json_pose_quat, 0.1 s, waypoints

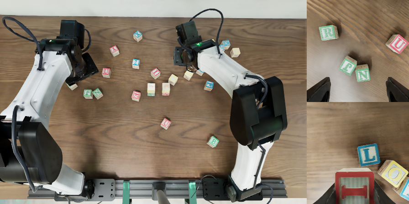R 495 -108 81, 48 -2 -88, -6 -100 -1, 30. L 386 272 146, 24 16 -96, 51 -86 -2, 58. Camera 62 34 787, 32 -2 -95, 0 -100 2
{"right": {"position": [0.495, -0.108, 0.081], "rotation": [0.004, 0.969, -0.031, 0.246], "gripper": 0.030}, "left": {"position": [0.386, 0.272, 0.146], "rotation": [0.047, -0.953, -0.263, -0.140], "gripper": 0.058}}

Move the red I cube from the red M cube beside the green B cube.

{"right": {"position": [0.465, -0.123, 0.100], "rotation": [0.021, 0.956, -0.116, 0.269], "gripper": 0.014}, "left": {"position": [0.390, 0.305, 0.128], "rotation": [0.025, -0.954, -0.287, -0.082], "gripper": 0.060}}
